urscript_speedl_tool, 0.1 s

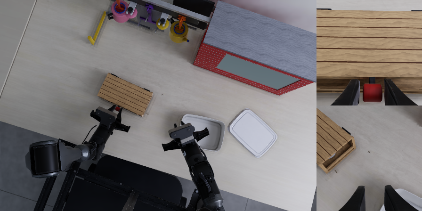R 74 1034 53, -24 71 67, 94 0 34, 20. L -169 1169 129, 33 58 75, 92 0 -40, 26. Camera 1232, 0 99 12, 100 0 0

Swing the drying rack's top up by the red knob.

speedl(in_tool([0.000, 0.000, 0.000, 0.00, 0.00, 0.00]), a=5) # right
rq_move(203) # right
speedl(in_tool([0.000, 0.000, 0.000, 0.00, 0.00, 0.00]), a=5) # left
rq_move(225) # left
